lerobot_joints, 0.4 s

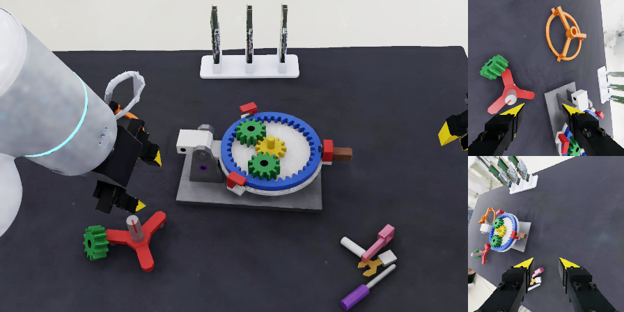R joints 39 -13 -30 125 -24 50 20, 589 -322 169, 21 41 -89, 8 -91 -40, 39. L joints -29 -35 35 111 37 68 -97, 573 150 129, 35 -20 -92, 85 -35 40, 59. Camera 128 17 686, 66 0 -75, -4 -100 -3
{"right_j1.pos": 38.8, "right_j2.pos": -12.7, "right_j3.pos": -30.0, "right_j4.pos": 124.9, "right_j5.pos": -24.2, "right_j6.pos": 50.4, "right_j7.pos": 20.0, "right_grip.pos": 46, "left_j1.pos": -29.2, "left_j2.pos": -34.6, "left_j3.pos": 35.1, "left_j4.pos": 111.4, "left_j5.pos": 36.8, "left_j6.pos": 67.7, "left_j7.pos": -97.2, "left_grip.pos": 70}

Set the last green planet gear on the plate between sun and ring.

{"right_j1.pos": 38.8, "right_j2.pos": -12.7, "right_j3.pos": -30.0, "right_j4.pos": 124.9, "right_j5.pos": -24.2, "right_j6.pos": 50.4, "right_j7.pos": 20.0, "right_grip.pos": 47, "left_j1.pos": -24.0, "left_j2.pos": -27.8, "left_j3.pos": 37.6, "left_j4.pos": 120.6, "left_j5.pos": 36.7, "left_j6.pos": 79.1, "left_j7.pos": -100.6, "left_grip.pos": 69}
